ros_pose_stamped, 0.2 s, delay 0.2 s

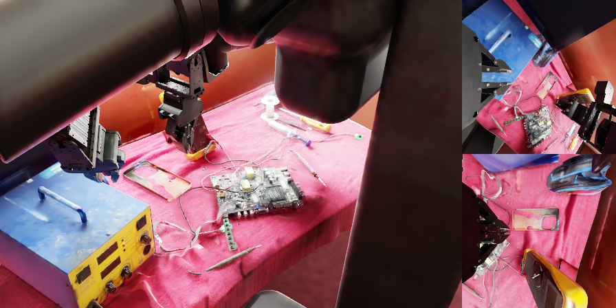R 370 -75 103, 0 0 -100, 2 -100 0, 0. L 318 169 200, 32 -39 -86, -76 -65 1, 19. Camera -231 518 677, 50 -64 -58, -79 -62 0
right_pose: {position: {x: 0.3698, y: -0.0750, z: 0.1032}, orientation: {x: 1.000, y: 0.010, z: 0.002, w: 0.000}}
right_gripper: {position: 0.0000}
left_pose: {position: {x: 0.3176, y: 0.1690, z: 0.2004}, orientation: {x: 0.876, y: -0.405, z: 0.236, w: 0.114}}
left_gripper: {position: 0.0193}

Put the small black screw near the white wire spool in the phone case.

right_pose: {position: {x: 0.3689, y: -0.0859, z: 0.0943}, orientation: {x: 0.989, y: 0.146, z: 0.011, w: 0.004}}
right_gripper: {position: 0.0140}
left_pose: {position: {x: 0.3176, y: 0.1693, z: 0.2003}, orientation: {x: 0.876, y: -0.405, z: 0.237, w: 0.114}}
left_gripper: {position: 0.0204}
